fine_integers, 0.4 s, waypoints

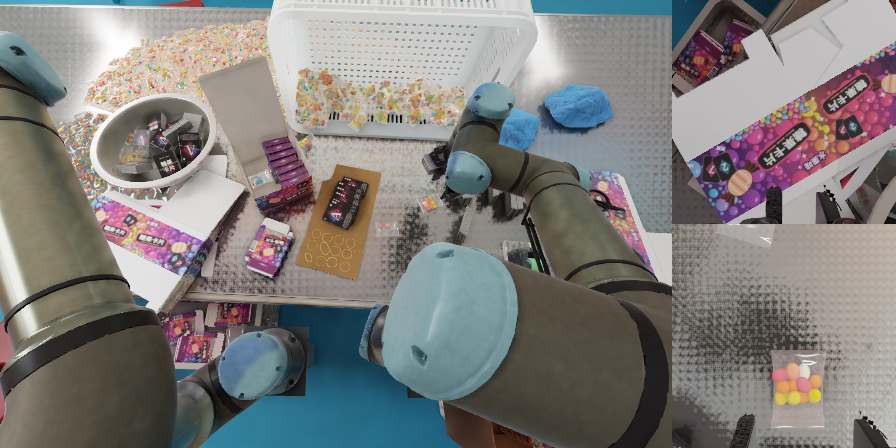R 441 -229 112, 0 0 -100, 94 35 0, 53. L 291 575 339, 0 0 -100, 81 59 0, 20. Camera 34 38 852, 37 2 -93, 1 -100 -2
44059,-22926,11179,17969,25758,-15,5326,29139,57544,33869,14278,27982,-6,1996

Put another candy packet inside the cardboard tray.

44065,-22942,9425,17974,25741,-33,5368,29130,57554,33883,14280,27983,-6,1949
